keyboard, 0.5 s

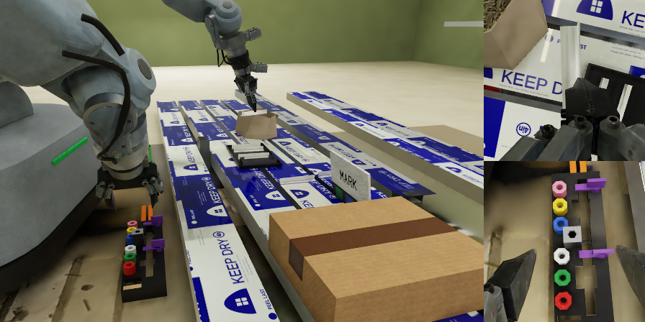R -198 311 613, -13 83 54, 97 0 23, 64. L 41 256 1196, 29 94 17, 50 0 -87, 0. Camera 448, 0 34 94, 100 0 0

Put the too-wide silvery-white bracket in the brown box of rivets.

R> x1 L> d8 r1 w71 q21 x1
